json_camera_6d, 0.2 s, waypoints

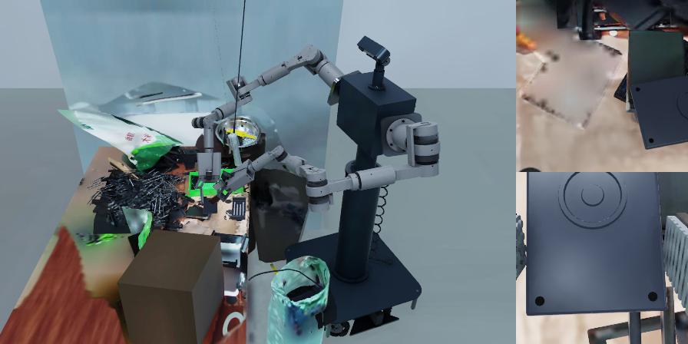R -200 116 1997, 2 100 5, -100 2 -4, 57. L -175 89 1849, -76 50 42, 9 -56 83, 79. Camera 1274, 0 -83 -56
{"right": {"position": [-0.200, 0.116, 1.997], "rotation": [0.046, 0.051, -0.998, -0.999, 0.023, -0.045], "gripper": 0.057}, "left": {"position": [-0.175, 0.089, 1.849], "rotation": [-0.647, -0.661, -0.380, 0.086, -0.558, 0.825], "gripper": 0.079}}

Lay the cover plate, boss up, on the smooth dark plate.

{"right": {"position": [-0.240, 0.127, 1.988], "rotation": [-0.117, 0.039, -0.992, -0.990, -0.082, 0.114], "gripper": 0.046}, "left": {"position": [-0.172, 0.091, 1.854], "rotation": [-0.654, -0.657, -0.376, 0.089, -0.560, 0.824], "gripper": 0.081}}
